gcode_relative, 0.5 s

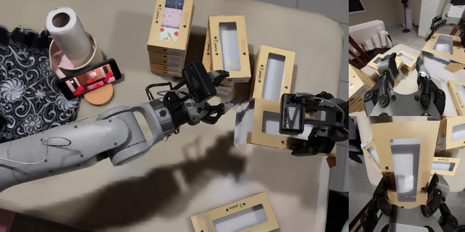R 417 -201 244, -5 43 -90, 100 8 -2, 108. L 464 -54 264, 62 -78 -11, -78 -62 -4, 45. Camera 227 14 884, 24 5 -97, 22 -98 0

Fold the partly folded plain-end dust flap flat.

T1 G91 G1 X0.0 Y0.0 Z0.0 A0.0 B0.0 C0.0 S103.0
T2 G91 G1 X-7.1 Y-12.7 Z-1.1 A0.0 B0.0 C0.0 S44.8
